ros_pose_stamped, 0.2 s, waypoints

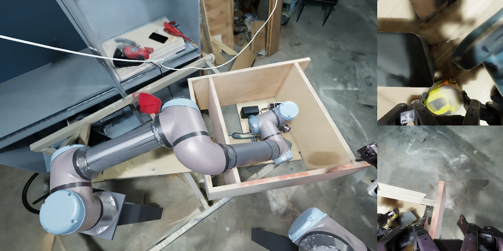R 294 -466 347, 19 -19 -96, -86 -50 -7, 64. L 582 -291 6, 24 -12 -96, 44 90 0, 67. Camera 74 18 966, 41 15 -90, 19 -98 -8
right_pose: {position: {x: 0.2939, y: -0.4659, z: 0.3467}, orientation: {x: 0.856, y: -0.500, z: 0.130, w: 0.035}}
right_gripper: {position: 0.0635}
left_pose: {position: {x: 0.5818, y: -0.2908, z: 0.0060}, orientation: {x: 0.226, y: 0.965, z: -0.030, w: 0.132}}
left_gripper: {position: 0.0675}

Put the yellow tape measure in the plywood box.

right_pose: {position: {x: 0.2939, y: -0.4660, z: 0.3466}, orientation: {x: 0.855, y: -0.500, z: 0.130, w: 0.035}}
right_gripper: {position: 0.0631}
left_pose: {position: {x: 0.5817, y: -0.2897, z: 0.0062}, orientation: {x: 0.226, y: 0.965, z: -0.030, w: 0.132}}
left_gripper: {position: 0.0871}
